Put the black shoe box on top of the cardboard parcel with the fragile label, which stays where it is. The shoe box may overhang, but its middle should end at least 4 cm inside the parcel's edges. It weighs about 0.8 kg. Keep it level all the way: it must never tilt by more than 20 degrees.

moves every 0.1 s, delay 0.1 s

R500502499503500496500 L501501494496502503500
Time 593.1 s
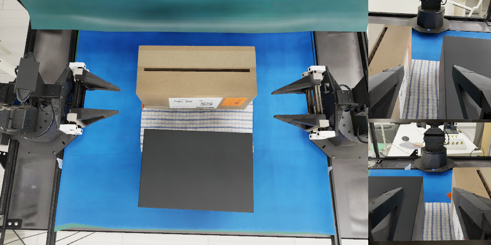C577 R547624287400502497497499600047 L461627291600510499500494400048

R499503498505499493500 L501502489492504506500
R498503495508498489500 L503501479488506511500
R498500494510497487500 L504498473486508513500
R497503491512495483500 L504499465484509518500
R497506490512494481500 L505500460483508522500
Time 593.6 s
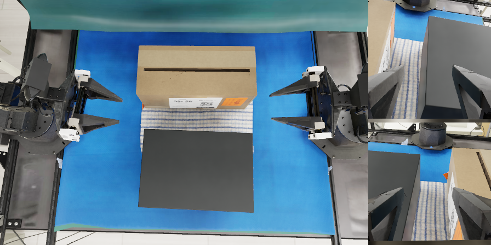C577 R547629287403522497494489599047 L462631284595528489496476403048

R497509489512493478500 L505502456485507525500
R497512490512492477500 L504504455489506527500
R497512490511492477500 L504504455493504528500
R497513490509492477500 L504505454495502529500
R497513490508490476500 L504507452500499529500
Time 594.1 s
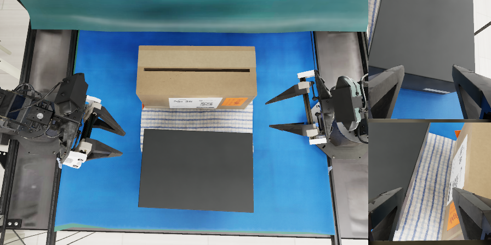C577 R547636284416553494479477595047 L463636267576560477506458410048

R496513490508490476500 L504508452503496528500
R496513491506490477500 L504508451508492525500
R497513492506490477500 L504509453511489523500
R498512492504489477500 L504510455514486518500
R498512492503489477500 L504511458516483513500
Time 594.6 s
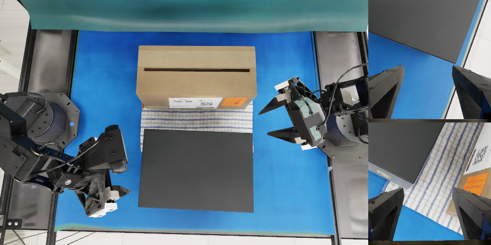C577 R547645280444582491456480587047 L465644246544589492535474410048

R497510493501489478500 L504510463517481506500
R497509494500489480500 L504508468518481501500
R497505496499491484500 L503504475515484496500
R498503496499492487500 L503502482512486494500
R497499497498493492500 L502497488507490493500
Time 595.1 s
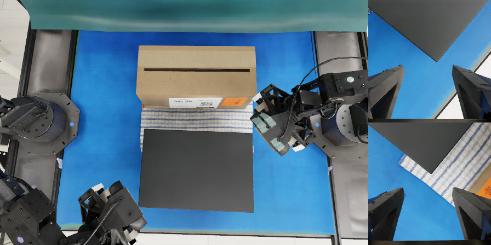C577 R547653278479597486437498578047 L467654231532590529563502423048

R497498497498494495500 L502494492505493493500
R497496498499497498500 L502490495502497494500
R497494498 L501489496500499496500
R497492498 L500487497498500497500
R498492498 L500487498498500497500
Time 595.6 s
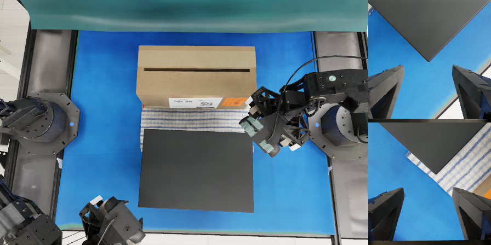C577 R547655278486598484434503575047 L467656229533587536568504427048

R498493498 L500487498498500497500
R498494498 L500487498498500497500
R499495498 L499488498498500497500
R499497499 L499490499
L500492500
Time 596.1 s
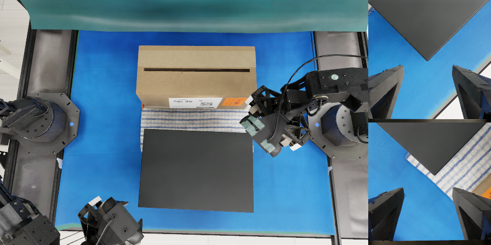C577 R546653278484597484434502575047 L467654229535587536568503427048

L500496500
L500498500
hold
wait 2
R500513501 L500513500
R499526503 L499526500
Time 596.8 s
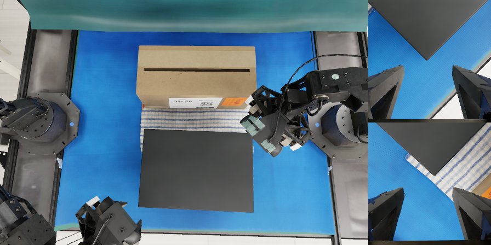C577 R546653278483597483434501575047 L467653229536587534569500427048

R501539504 L497538501
R502544506 L496547502502500502500
R503543506 L496549502503500503500
R503541506499501498500 L496547503503500502500
R500536503 L499541507503500502500
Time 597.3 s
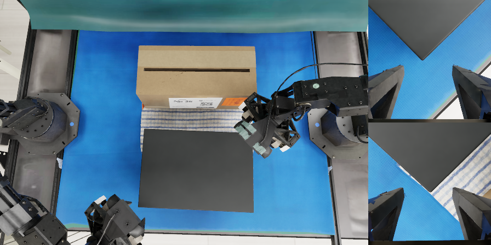C577 R545667278483597483432501574047 L467665228537587533569498428048

R498532500 L502536509503500502500
R495520495 L507525514503500502500
R493510492 L511516518503500502500
R493504490 L512510519503499502500
R491500491 L510508518503499503500
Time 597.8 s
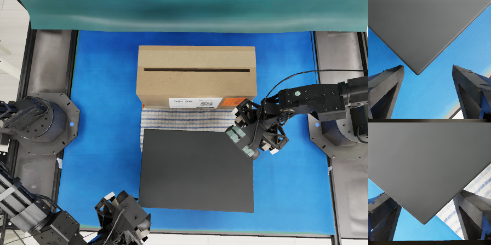C577 R542676277484597482433502574047 L470673230538586533569498427048

R493498494 L506508514503500503500
R496499495 L505507511502500502500
R496499496 L504507511
R496499496 L504507511
R496499496 L504507511
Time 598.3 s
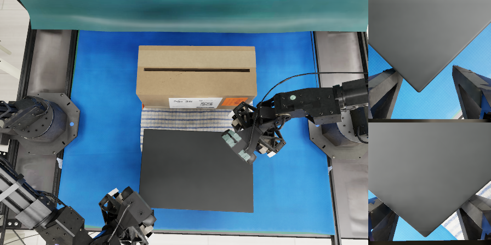C577 R541676276486597483432503574047 L471674232537587534568499427048

R496499496 L504507511
R496498496 L504507511
R496498496 L504507511
R496499496 L504506510
R496499496 L504505509
R496499496 L504505509
R496499496 L504504508
R496498496 L504503507
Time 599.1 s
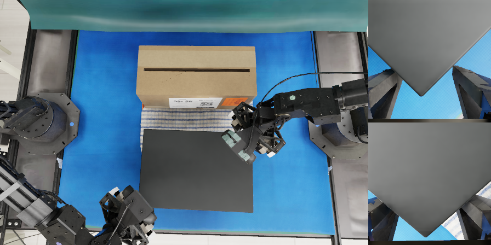C577 R541676275486598483432503574047 L471674233537587534568500427048

R496498496 L504503507
R496498496 L504503507
R496498496 L504503507
R496498496 L504503507
R496498496 L504503507
R496498496 L504503507
R496498496 L504503507
R496498496 L504503507
R496498496 L504503507
R495497496499500503500 L505503511502498501500
R494496496499500504500 L506502515503497500500
R492495494499501505495 L509502518503496500495
R490493493498501505495 L511501520503495499495
R488491492498501506495 L514499520503495498494
R486489491498502507494 L517497521502495498494
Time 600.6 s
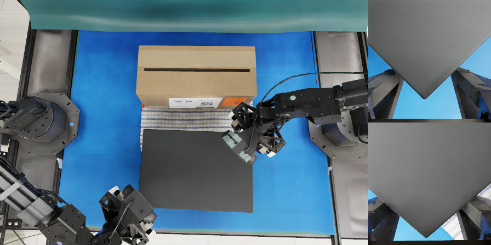C577 R541675275485597483431502572046 L471674234536587535569501427044

R484480492497502508495 L519486519501496496494
R481470492497502510495 L521475517500496495494
R482462491497502509507 L521467518500496495495
R485458491497502508500 L522458519501496494495
R487452492497501508500 L522450520501496494507
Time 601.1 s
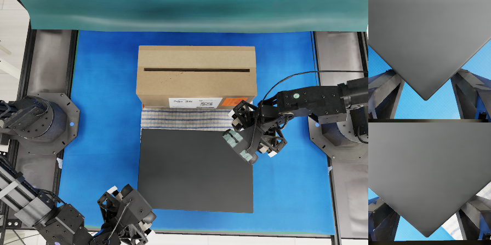C577 R540670275483597483431501573045 L470671234535587535569502428043

R488448492497501507500 L522445520501496494500
R489441494497501507500 L521437523500496494500
R490436495497501506500 L521431525500496493500
R491435499497501506500 L521429529500495493500
R493436502497500505500 L520430533501494494500
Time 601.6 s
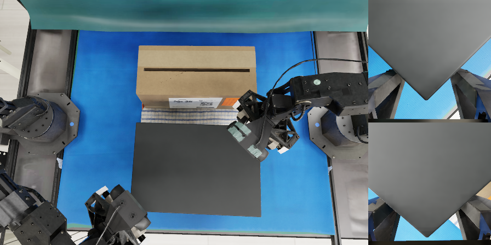C577 R540652276483597483431501573045 L470653234535587535568502427042

R493440509497500505500 L520432540501494494500
R493443514497500505500 L519435546501494494500
R493451523497500505500 L517443554500494494500
R493459529497500504500 L516450560500495493500
R492471535497500504500 L515461567500495493500
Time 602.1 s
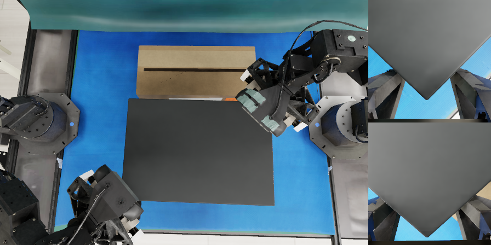C577 R540632286483597483431500572045 L471632244535587535568502426042

R491480538497500504500 L513472570501495494500
R491489540497500504500 L511482572502495495500
R490493539497499503500 L511488571502496495500
R490495538496499503500 L510490570502496494500
R489496537496499503500 L510491569502496494500
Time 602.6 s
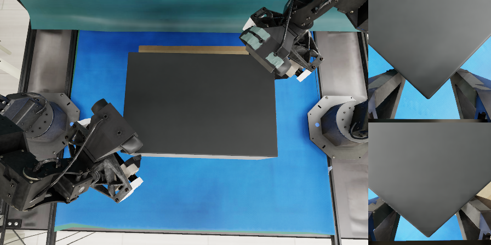C577 R540626312482597484431499573045 L471625269536587534567501426042

R489497533496498503500 L509492565502497495500
R488498530496498503500 L509492562503497495500
R486500524497497504500 L508495556503497495500
R486502519497497504500 L508498551502498495500
R485505513496497504500 L508501544502498495500
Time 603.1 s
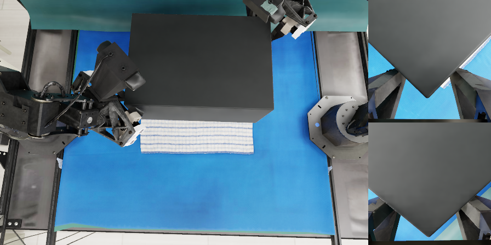C577 R541627332482597484432499574045 L471626290536587534568501426042

R484507508496496504500 L509503539502498495500
R483510501497496504500 L509506530502499495500
R483511496497496504500 L508509523502500495500
R484512492497496504500 L507509515501500495500
R487512489497496503500 L507509509501500496500
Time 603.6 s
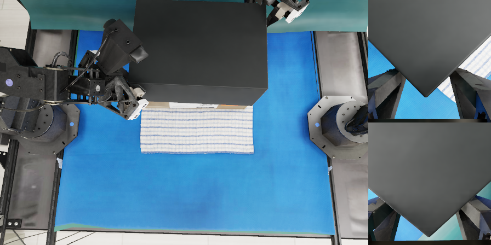C577 R541633343482597484433500575045 L471631302536586535568501427042

R490513487497497502500 L506509504500500498500
R492512487497498501500 L505508501
R496511489497499500514 L503508498500501500514
R499512492497500498500 L501509496499501501500
R499510491497499498500 L501509495
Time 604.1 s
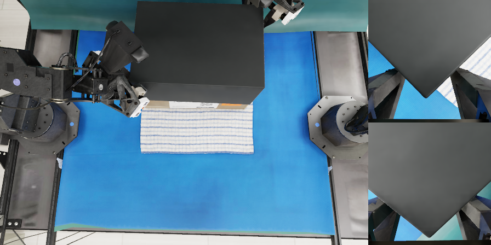C577 R541637345481597484434499575045 L471635304537586535569500427046

R499508491497499498500 L501507495
R499506492498499498500 L501506494
R499506492498499498500 L501505495
R499505492 L501505495
R499504492 L501505495
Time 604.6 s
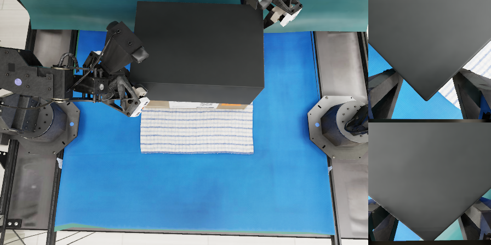C577 R541638344482597484434500575046 L471636304537586535569500427047

R499504492 L502505495
R499503494 L502503495
R499501495 L501502496
R499501496 L501501497
R498500496 L501501497
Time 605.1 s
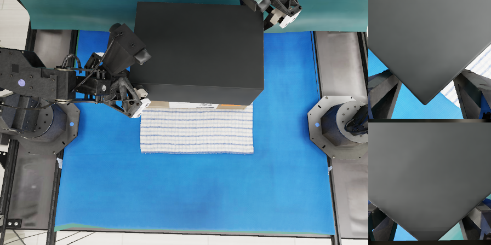C577 R541639343483597483434502575046 L471637303536587535569501427047

R498500496 L501500497
R498500496 L501500498
R499500497
R499500497
R499500497
R498500497
R499500497
R499500498
R499500498
R499500498
R499500498
R499500498
R500500500 L500500499
R502500502 L499501499
R506499506 L494500495
R510498510 L489499492
R515488515 L484488489
R520478521 L480478490
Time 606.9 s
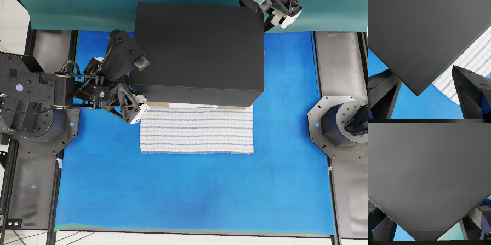C577 R542639343484597481432503573046 L470637300536587533567500426048

R519461523502504500500 L484463495
R516448522503505501500 L490450499
R512451518503504501500 L494451503
R510458516503504501500 L495458504
R509474515502504501500 L496474504
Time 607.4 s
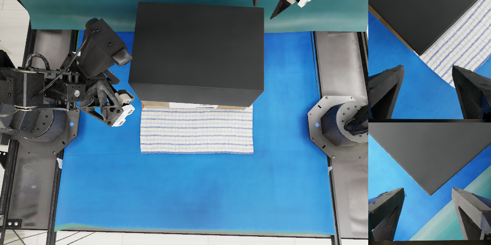C577 R545624345485597480430504572046 L466622296536587534568501426048

R509485515502505501500 L497487504
R509492515502505501500 L497494503
R508494514503505501500 L498496504
R509494514503505501500 L498496504
R508494514503505501500 L498496504
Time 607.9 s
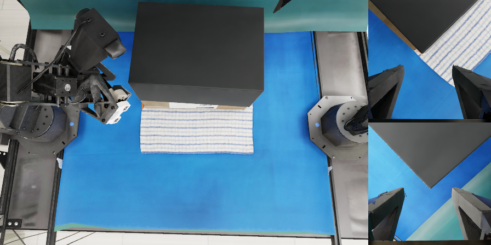C577 R545621346485597480431505572046 L466618296536587533568500426048

R507494512502504501500 L498497504
R505496507 L499498503
R502498502 L499498503
L499499502
L499499502
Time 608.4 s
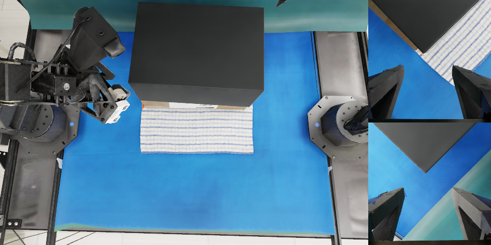C577 R547619349484597482433503575046 L466618297536587534568501426048

hold
hold
hold
hold
hold
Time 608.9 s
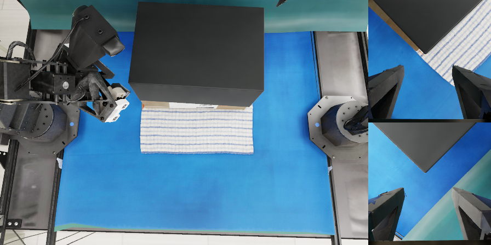C577 R547619349484597482433503575046 L465617297536587534568501427048

hold
hold
hold
hold
hold
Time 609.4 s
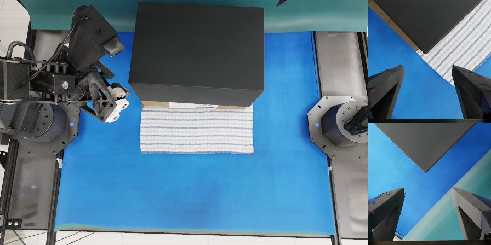C577 R547619349484597482433503575046 L465617297536587534568501427048

done
